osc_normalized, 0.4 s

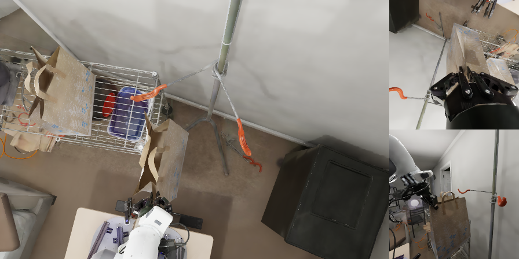R 314 -65 387, 48 9 -87, -29 96 -7, 16. Camera 417 -183 1469, 14 3 -99, 21 -98 0

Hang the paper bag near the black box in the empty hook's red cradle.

[0.112, 0.167, 0.043, -0.003, -0.012, 0.429, 0.99]
